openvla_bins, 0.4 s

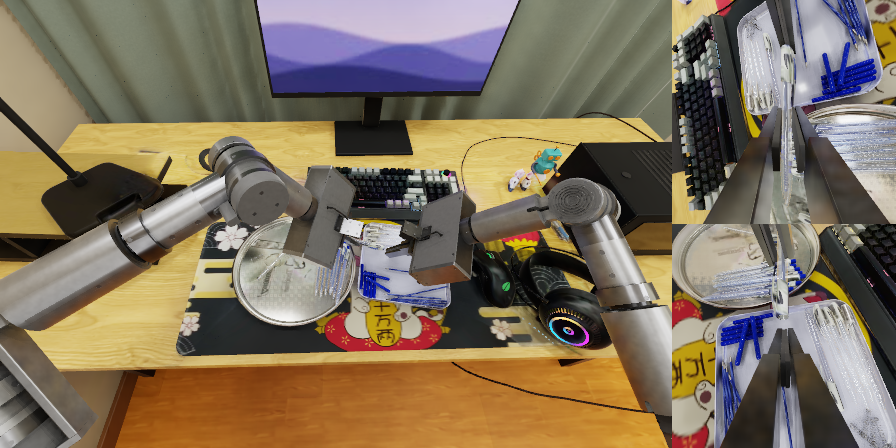R 112 55 588, -61 28 74, 31 -77 55, 0. L 36 29 584, 52 34 78, -28 93 -22, 7. Camera 567, 0 -58 -81

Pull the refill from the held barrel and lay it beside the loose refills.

128 128 128 128 128 128 0 129 121 116 144 93 155 0
